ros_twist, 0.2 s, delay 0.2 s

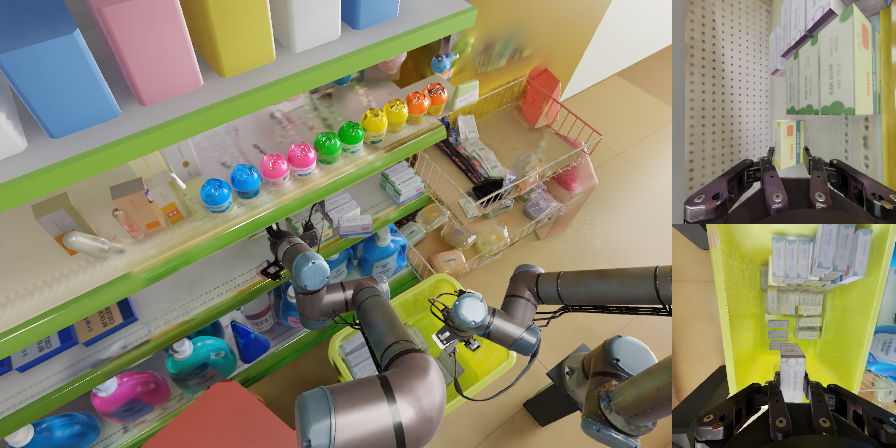R 301 -85 397, 7 -25 -97, 100 0 7, 35. L 776 257 617, 86 -1 -51, -51 1 -86, 46. Camera 111 465 1584, 49 -32 -81, -54 -84 0

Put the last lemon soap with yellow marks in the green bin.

right_twist: {linear: {x: -0.032, y: 0.001, z: -0.290}, angular: {x: 0.01, y: 0.17, z: 0.03}}
right_gripper: {position: 0.000}
left_twist: {linear: {x: -0.028, y: 0.001, z: -0.015}, angular: {x: 0.00, y: 0.00, z: 0.00}}
left_gripper: {position: 0.046}
